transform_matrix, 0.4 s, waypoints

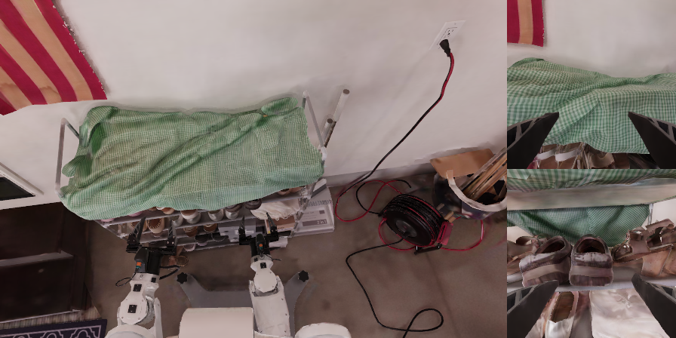R 446 -82 65, 99 10 -13, 10 -99 0, 87. L 368 231 283, 100 -9 2, -10 -99 3, 88. Camera 54 -48 1237, 46 -2 -89, -2 -100 1
right matrix: 0.131 0.104 0.986 0.446 0.015 -0.995 0.103 -0.082 0.991 0.002 -0.132 0.065; gripper: 0.087
left matrix: -0.021 -0.096 0.995 0.368 0.036 -0.995 -0.095 0.231 0.999 0.034 0.024 0.283; gripper: 0.088

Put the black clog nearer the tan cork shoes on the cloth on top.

right matrix: 0.141 0.094 0.985 0.557 0.012 -0.996 0.094 -0.069 0.990 -0.002 -0.142 0.045
